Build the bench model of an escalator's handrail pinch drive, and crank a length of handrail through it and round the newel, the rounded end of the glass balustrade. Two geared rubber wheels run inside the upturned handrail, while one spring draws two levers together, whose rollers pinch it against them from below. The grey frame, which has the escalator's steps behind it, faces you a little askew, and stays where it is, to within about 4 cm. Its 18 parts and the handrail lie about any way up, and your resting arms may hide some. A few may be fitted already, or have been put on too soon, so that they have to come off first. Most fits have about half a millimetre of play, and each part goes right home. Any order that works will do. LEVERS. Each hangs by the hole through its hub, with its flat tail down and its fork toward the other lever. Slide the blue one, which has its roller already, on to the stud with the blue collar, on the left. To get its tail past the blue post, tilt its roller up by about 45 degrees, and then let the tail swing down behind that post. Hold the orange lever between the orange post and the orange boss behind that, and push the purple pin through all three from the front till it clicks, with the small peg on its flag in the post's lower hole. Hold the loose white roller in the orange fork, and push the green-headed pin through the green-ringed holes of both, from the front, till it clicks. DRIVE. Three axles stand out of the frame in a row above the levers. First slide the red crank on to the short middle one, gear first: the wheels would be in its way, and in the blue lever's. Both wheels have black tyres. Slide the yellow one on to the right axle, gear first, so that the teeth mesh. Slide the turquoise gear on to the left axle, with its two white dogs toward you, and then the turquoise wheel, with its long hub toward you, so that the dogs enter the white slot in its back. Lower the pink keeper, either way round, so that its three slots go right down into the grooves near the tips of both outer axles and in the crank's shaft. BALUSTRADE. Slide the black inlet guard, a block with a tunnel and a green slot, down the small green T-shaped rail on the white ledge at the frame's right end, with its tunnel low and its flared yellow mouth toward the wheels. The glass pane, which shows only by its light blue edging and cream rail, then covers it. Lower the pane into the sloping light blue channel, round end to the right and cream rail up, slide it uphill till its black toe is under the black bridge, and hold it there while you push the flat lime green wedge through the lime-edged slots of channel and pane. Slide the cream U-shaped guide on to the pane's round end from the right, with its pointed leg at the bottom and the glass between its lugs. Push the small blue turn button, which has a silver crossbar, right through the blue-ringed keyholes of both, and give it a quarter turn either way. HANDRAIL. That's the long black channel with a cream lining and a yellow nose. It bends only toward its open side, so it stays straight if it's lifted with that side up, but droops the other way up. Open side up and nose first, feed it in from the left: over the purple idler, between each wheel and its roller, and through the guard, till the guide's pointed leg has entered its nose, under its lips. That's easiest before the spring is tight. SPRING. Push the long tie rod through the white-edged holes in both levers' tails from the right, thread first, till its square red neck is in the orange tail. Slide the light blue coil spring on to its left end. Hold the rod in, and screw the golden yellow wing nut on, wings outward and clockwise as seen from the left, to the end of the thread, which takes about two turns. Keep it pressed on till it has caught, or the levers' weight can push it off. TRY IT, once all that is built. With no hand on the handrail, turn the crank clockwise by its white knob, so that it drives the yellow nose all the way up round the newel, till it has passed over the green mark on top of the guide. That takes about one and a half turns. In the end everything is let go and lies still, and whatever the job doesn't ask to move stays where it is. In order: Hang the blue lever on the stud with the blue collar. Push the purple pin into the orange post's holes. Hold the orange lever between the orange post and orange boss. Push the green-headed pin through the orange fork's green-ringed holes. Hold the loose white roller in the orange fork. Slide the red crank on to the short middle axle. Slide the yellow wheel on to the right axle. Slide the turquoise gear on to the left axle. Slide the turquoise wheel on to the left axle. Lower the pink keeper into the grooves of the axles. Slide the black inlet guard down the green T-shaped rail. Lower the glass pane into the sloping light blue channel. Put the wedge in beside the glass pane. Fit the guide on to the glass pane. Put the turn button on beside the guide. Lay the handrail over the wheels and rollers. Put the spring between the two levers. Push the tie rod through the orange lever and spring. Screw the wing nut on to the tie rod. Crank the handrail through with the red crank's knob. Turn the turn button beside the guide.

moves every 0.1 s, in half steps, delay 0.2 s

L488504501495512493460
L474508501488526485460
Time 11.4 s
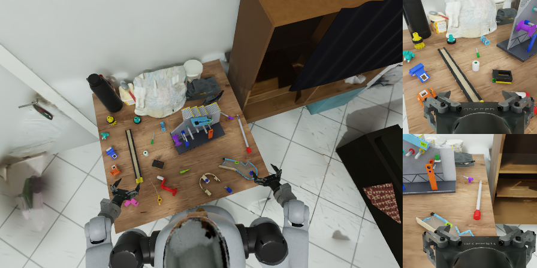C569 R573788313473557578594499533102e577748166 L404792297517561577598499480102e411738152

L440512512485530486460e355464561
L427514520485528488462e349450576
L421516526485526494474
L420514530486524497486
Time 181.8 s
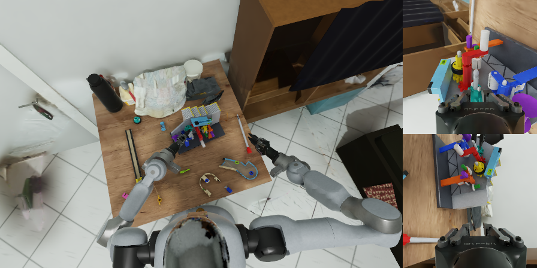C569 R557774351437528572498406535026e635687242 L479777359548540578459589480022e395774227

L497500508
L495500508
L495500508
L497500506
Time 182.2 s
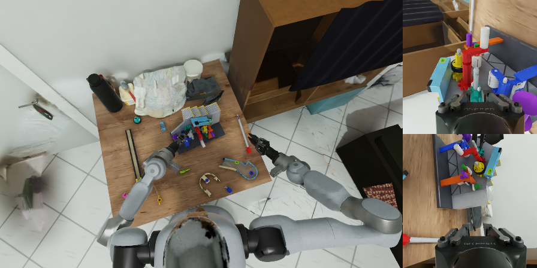C569 R557774351437528572498406535026e635687242 L479777360548540578459589480022e395774228

hold
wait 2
L500500502500500500515
L500500502500500500515
L498500502500500500513
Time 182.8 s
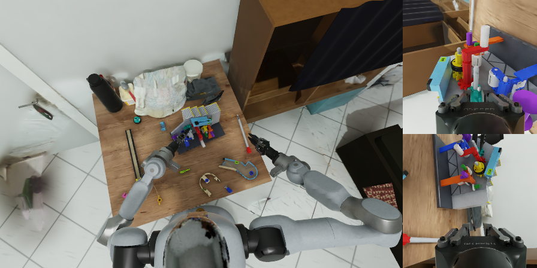C569 R557774351437528572498406535026e635687242 L479777361548540578459589480022e395774228

L500500500500500500505
hold
hold
hold
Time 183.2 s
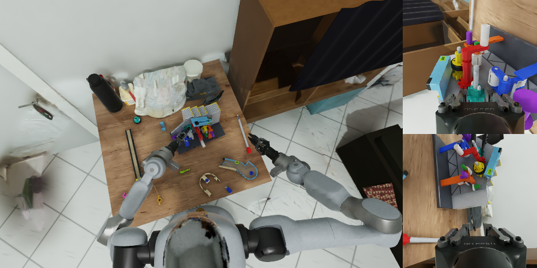C569 R557774351437528572498406535026e635687242 L478777361548540578459589480036e394773228

L495496489
L490490479
L476480459
L468472446
L473474455
L463474472497494492528
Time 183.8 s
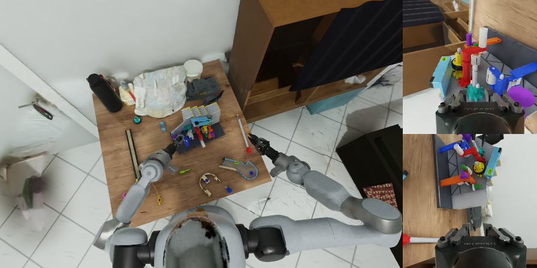C569 R557774351437528572498406535026e635687242 L475775356548540578459589480036e392772224

L444474482492488483528
L457482491495490489520
L464494502491488487505
L457502505486482478500
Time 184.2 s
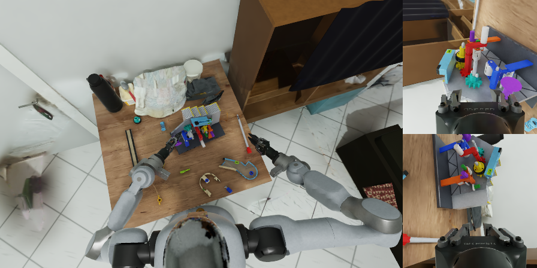C569 R557774351437528572498406535026e635687242 L466770350546539580466591475063e388768215

L442506512485478474500
L446510512485478472500
L444514516485478472500
L444516516483478472500
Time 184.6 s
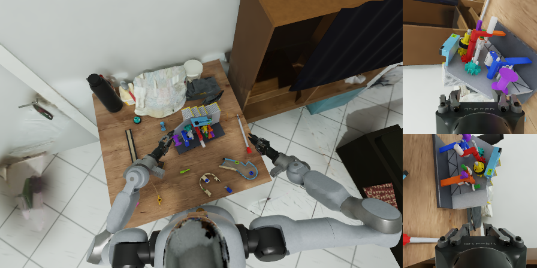C569 R557774351437528572498406535026e635687242 L458770352543539581484592464063e390769212

L440518518483478474500
L442518518485478474500
L442522518485478472500
L442524518485480472500
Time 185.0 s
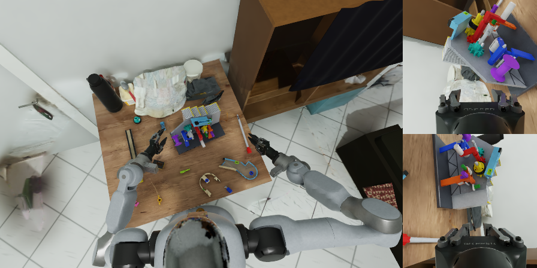C569 R557774351437528572498406535026e635687242 L447773355539541583509588453063e394772210

L438526519485480472500
L437524523485478472500
L439526524485478472500
L441526524485480472500
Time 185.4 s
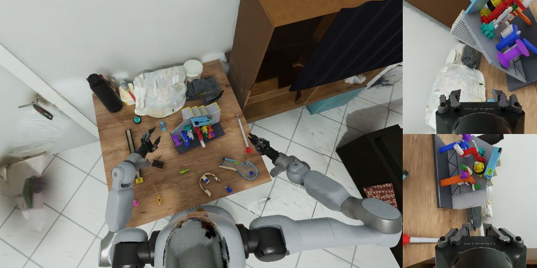C569 R557774351437528572498406535026e635687242 L436777359535542584533578447063e399775210

L439530524485480470500
L439528524485478470500
L441532522483478470500
L443530524485480472500
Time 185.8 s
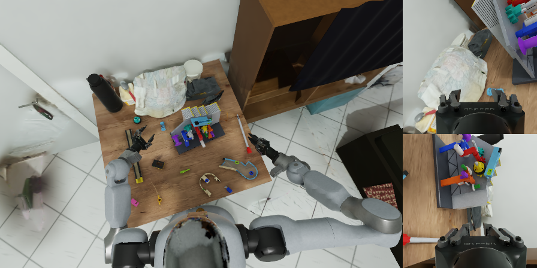C569 R557774351437528572498406535026e635687242 L424782363532544584555563446063e403777214

L441534526485480472500
L443536524485480470500
L445536524485480470500
L445538524487480470500
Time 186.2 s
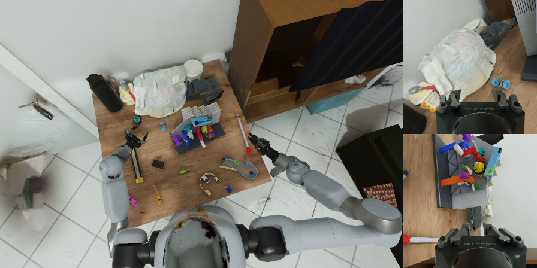C569 R557774351437528572498406535026e635687242 L413788368529547583574544449063e406779220

L447538527487480468500
L447544527485478468500
L449546529485480470500
L457544528487482472500
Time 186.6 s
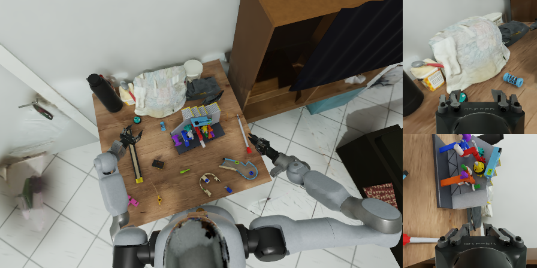C569 R557774351437528572498406535026e635687242 L403795373528549583588522458063e409780228

L470532519492488481500
L482530516495494489500
L486528517497496494500
L488526517498496496500
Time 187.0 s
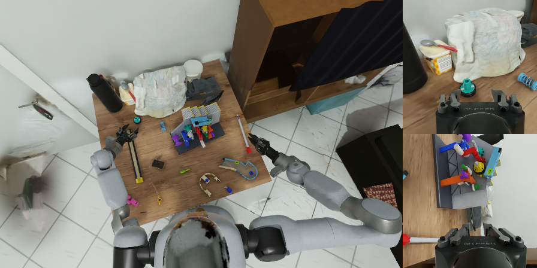C569 R557774351437528572498406535026e635687242 L395803378527550582594504466063e411780235

L492522515498498496500
L497518512
L497512510498498496500
L497512508
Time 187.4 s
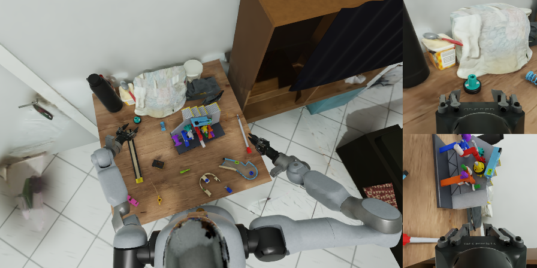C569 R557774351437528572498406535026e635687242 L393807381527551582595501468063e411780238

L497510508
L497510506
L497510508498498498500
L499508506
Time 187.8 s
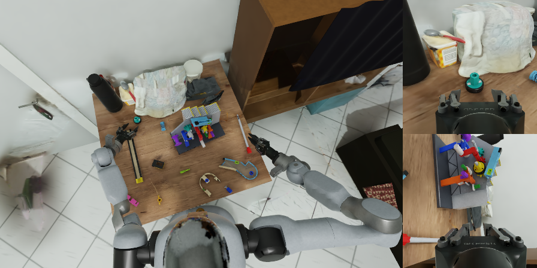C569 R557774351437528572498406535026e635687242 L392809383527551582595500469063e411780240

L502504504
hold
hold
hold
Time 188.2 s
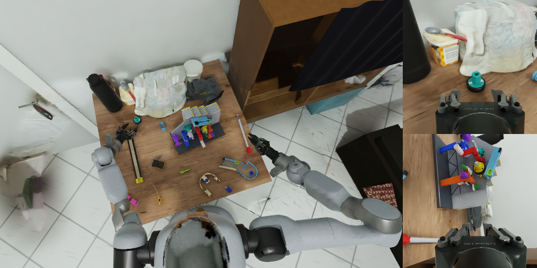C569 R557774351437528572498406535026e635687242 L391810383526551582595499470063e411779241

L508508515
L511514525
L513518528502500500500
L506514515
L507514511
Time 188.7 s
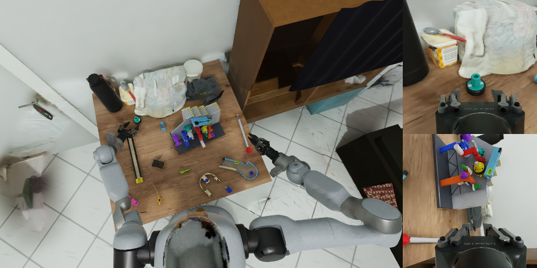C569 R557774351437528572498406535026e635687242 L393811387526551582595499470063e412779243

L503510512
L504510515
L505510511
L505508511
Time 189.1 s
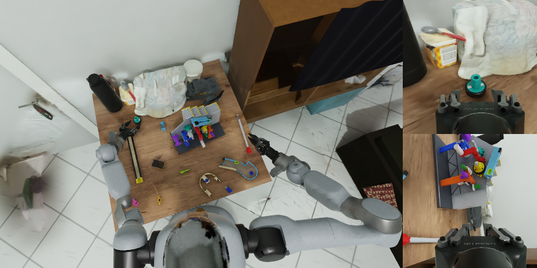C569 R557774351437528572498406535026e635687242 L394814390526550582595499470063e413779246

L503506506e490496501
L501506506e490496501
L501508506
L501508506
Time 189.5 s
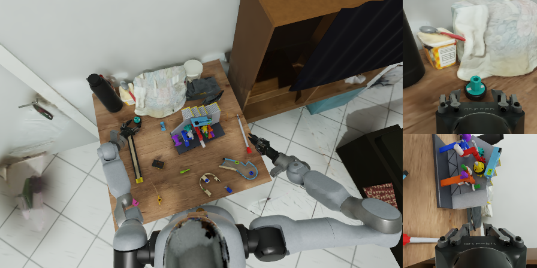C569 R557774351437528572498406535026e635687242 L395815392526550583595499470063e412778247

L502502504500500500460
L500502500498500500460
L500502500498500500460
L500500500500500502460
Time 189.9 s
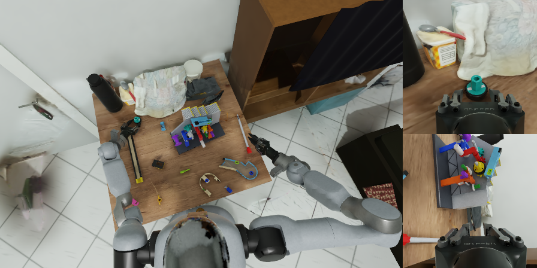C569 R557774351437528572498406535026e635687242 L395816393526550582595499470050e412778248

L500500500500500502460
L500500498500500500460
hold
hold
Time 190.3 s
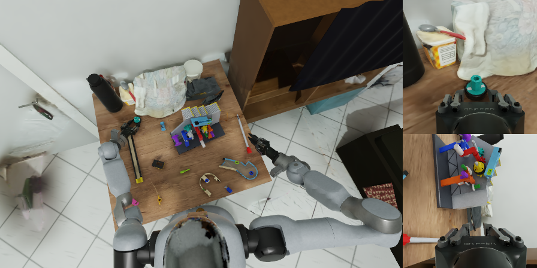C569 R557774351437528572498406535026e635687242 L395816393526551582595499470047e412778248

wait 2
L500486500
L500470500
L494434477502502502490
L489406455502506504490
L494402447505518513490
L508410449506530517490
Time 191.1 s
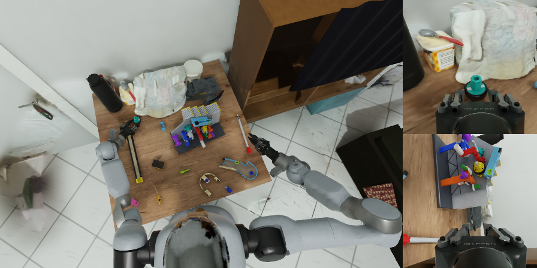C569 R557774351437528572498406535026e635687242 L395809389528552581595498469047e409778245

L519432452506534519490
L524442460506534521490
L530450463504536521490
L530452465504536521490
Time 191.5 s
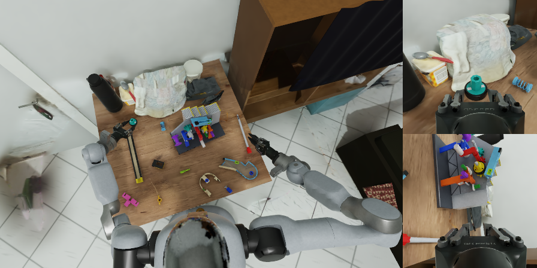C569 R557774351437528572498406535026e635687242 L397793378538553576586510451047e398774239

L530454467504534521490
L534454467504534521490
L535454470504534521490e438450497
L537456472504534521490e432442499
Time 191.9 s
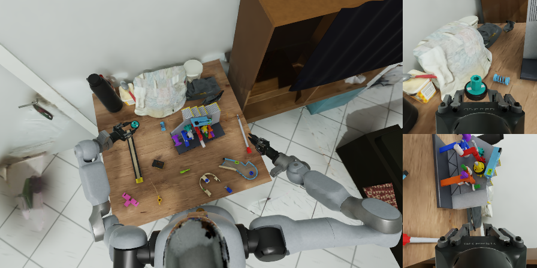C569 R557774351437528572498406535026e635687242 L404783370549558565566523429047e386766238

L537460470503532525490
L542462468503534525490
L543460470503534525490e447436510
L543460472503532525490e443426510
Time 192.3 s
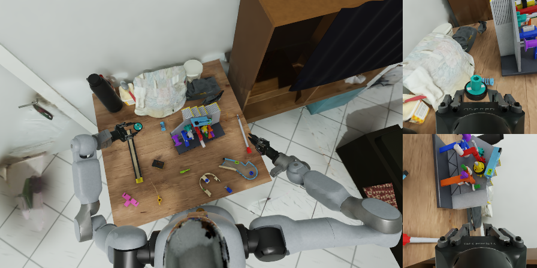C569 R557774351437528572498406535026e635687242 L411776364554564555547532418047e376757238

L545464471505532525490
L551466471505532525490
L549464473505532527490e469440527
L551462473505532527490e467432529
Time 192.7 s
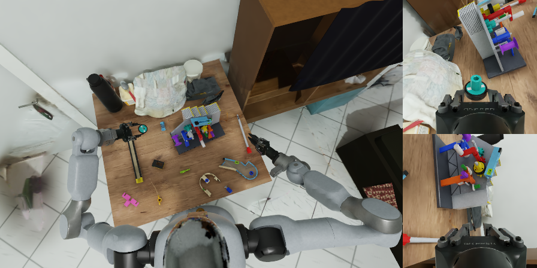C569 R557774351437528572498406535026e635687242 L421768357553573543517540410047e367744242

L551466473505530527490
L557470472505530527490
L559468474507530527490e495458546
L559470474507528527490e495448550
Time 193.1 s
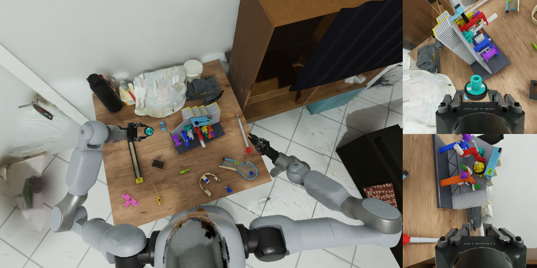C569 R557774351437528572498406535026e635687242 L430762352548580535493543410047e364736249

L557474476507528529490
L561476476507528531490
L561478478509526531490e498410556
L559480478509526531490
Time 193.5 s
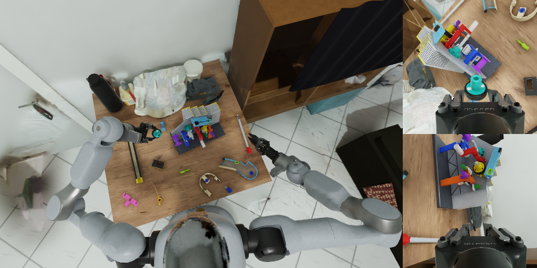C569 R557774351437528572498406535026e635687242 L441756347538588530467543416047e364726259

L557484478509526531490
L560486480509526531490e525404565
L558490482509524533490e535396566
L556494484511522533490
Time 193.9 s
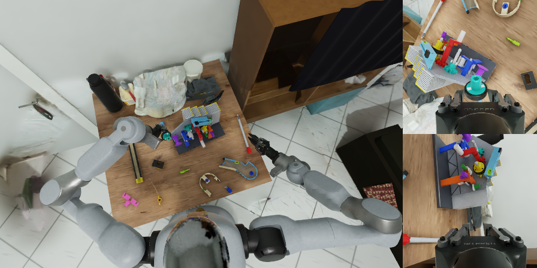C569 R557774351437528572498406535026e635687242 L453753342524593529444538426047e366709271

L556498486511522533490
L556500486511522533490e570402562
L555504492513522534490
L555510492513522534490
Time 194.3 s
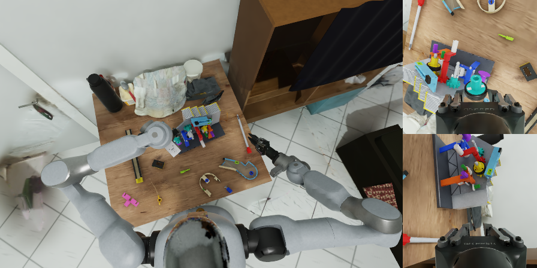C569 R557774351437528572498406535026e635687242 L466752339507594533426527438047e377691285

L557524492513520534490e609420554
L557530498514518534490e621426549
L548544507509514525490
L539554512506508515490
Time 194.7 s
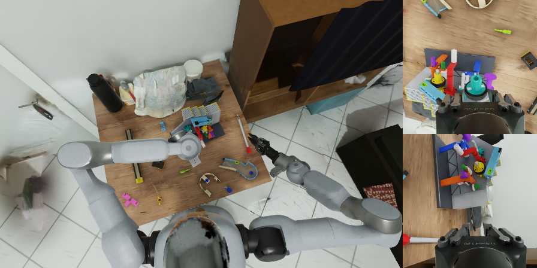C569 R557774351437528572498406535026e635687242 L478755337490591541413512452047e396675297

L531556513505504509490e570484522
L521538506501502506490e555468508
L504526517
L498528522
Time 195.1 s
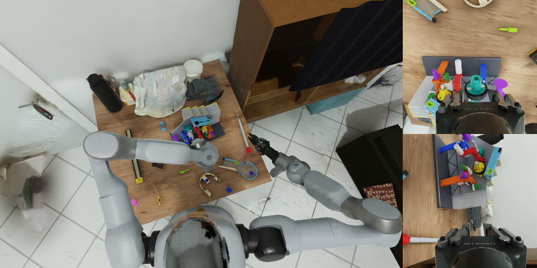C569 R557774351437528572498406535026e635687242 L486767337484588545409504459047e414670304

L496532518e514492501
L499526514e516482498
L497516514
L497514510
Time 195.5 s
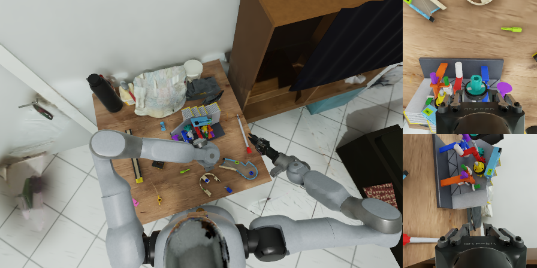C569 R557774351437528572498406535026e635687242 L486772340483588545409504458047e417669304

L499514508
L499512508
L499510508e510488499
L499510510e510488497
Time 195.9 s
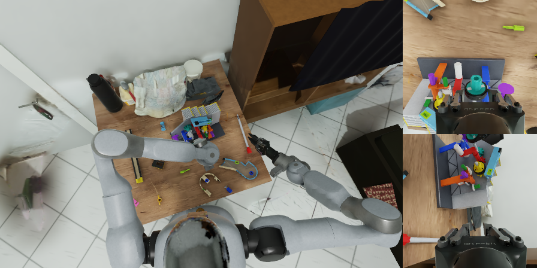C569 R557774351437528572498406535026e635687242 L486775341483587545409504458047e419668304

L497508510
L499504506
L502502504
L500500504
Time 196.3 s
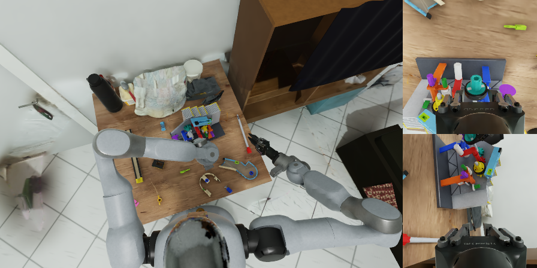C569 R557774351437528572498406535026e635687242 L486777342483587545409504458047e420668304

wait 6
L497500506
L495498512500500504490
L495498513
L497498514500500504490
L497498512
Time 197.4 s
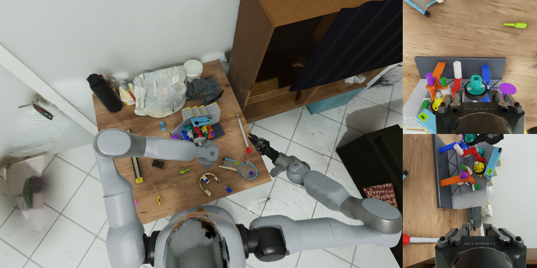C569 R557774351437528572498406535026e635687242 L485777344482587545409503458047e421668304

L497498510
L497498506
L495498506e506488497
L495500506e506488497
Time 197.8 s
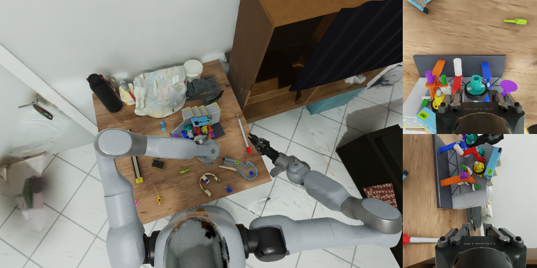C569 R557774351437528572498406535026e635687242 L485777345481587545409502458047e421667305

L495502506
L498502502
L498500502
L498500504
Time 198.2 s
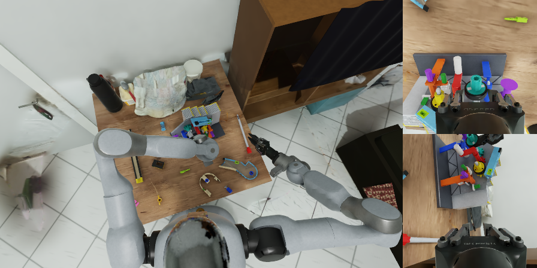C569 R557774351437528572498406535026e635687242 L484777347481587546409502458047e422666304

L497500506
L495500508
L495500510
L497500506
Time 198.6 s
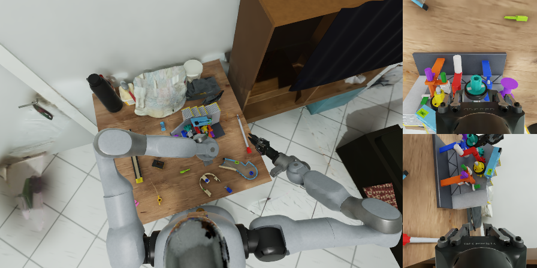C569 R557774351437528572498406535026e635687242 L484777347481587545409502458047e421666304

hold
hold
hold
L493500513
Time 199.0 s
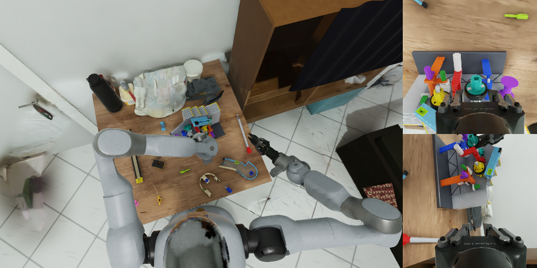C569 R557774351437528572498406535026e635687242 L483777348481587545409502458047e421666304

L489500523
L490500521
L492500517
L492500517
L490500517
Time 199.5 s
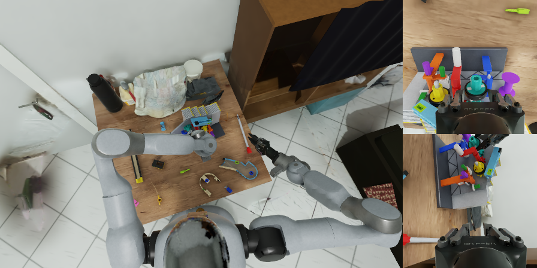C569 R557774351437528572498406535026e635687242 L482777352481587545409502458047e420666304

L492500515
L495500510
L497500508
L497500506
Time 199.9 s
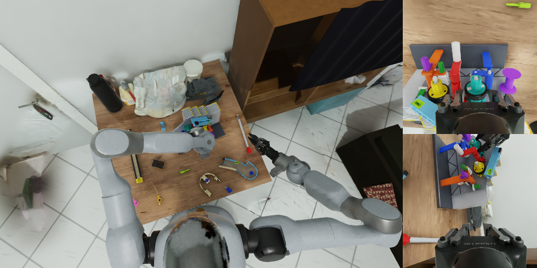C569 R557774351437528572498406535026e635687242 L481777354481587545409502458047e419667304

L495500508
L495500508
L495500510
L495500510
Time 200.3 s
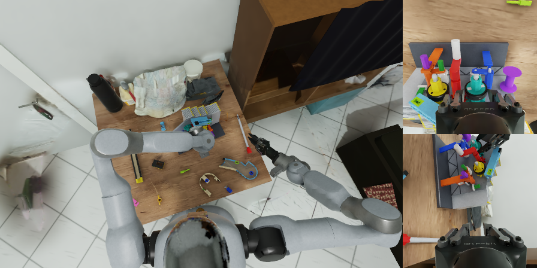C569 R557774351437528572498406535026e635687242 L480777356481587545409502458047e418667304

L497500506
L498500504
hold
hold
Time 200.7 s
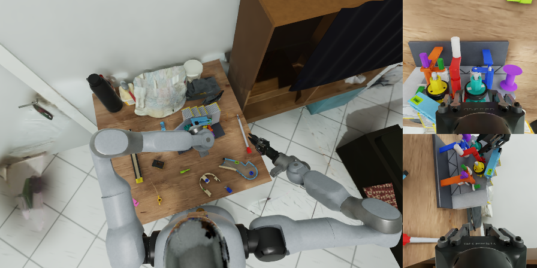C569 R557774351437528572498406535026e635687242 L480777356481587545409502458047e418667304

hold
hold
L498500502502500500514
L498500502502500500506
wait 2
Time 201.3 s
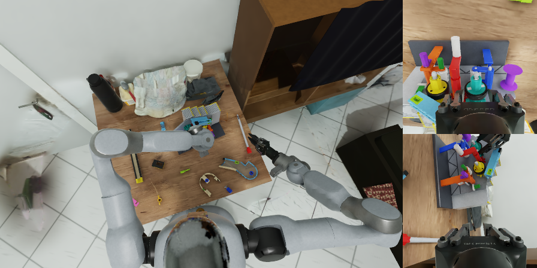C569 R557774351437528572498406535026e635687242 L479777357480587546409502458054e418667304

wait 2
L505490492
L507478487
L515450475
L518430464
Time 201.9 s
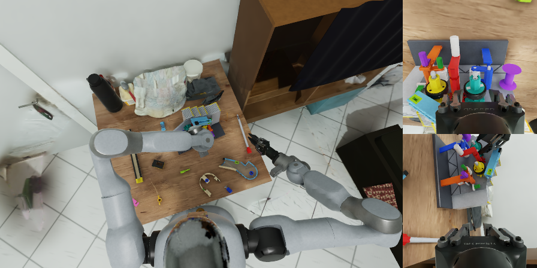C569 R557774351437528572498406535026e635687242 L479776356480587546409502458053e418666303

L493444457499498494479
L461472454497494490479
L447490452497492490485
L455500451496490483500e426490460
